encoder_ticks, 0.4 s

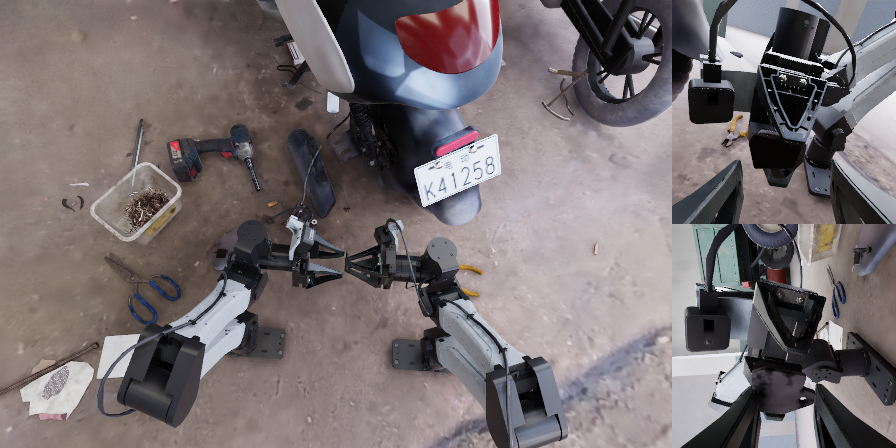R joints 19 51 10 38 -70 89, 145 -11 200, 1 100 -2, -4 -2 -100, 36. L joints -16 53 10 39 75 -13, 145 20 202, -2 -100 -2, -96 1 29, 56. Camera -149 18 952, 46 1 -89, 7 -100 2
2270,2629,2161,2482,1251,3066,36,1870,2649,2157,2491,2903,1903,56

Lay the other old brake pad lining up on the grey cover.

2274,2629,2161,2510,1255,3077,30,1869,2643,2158,2521,2892,1895,55
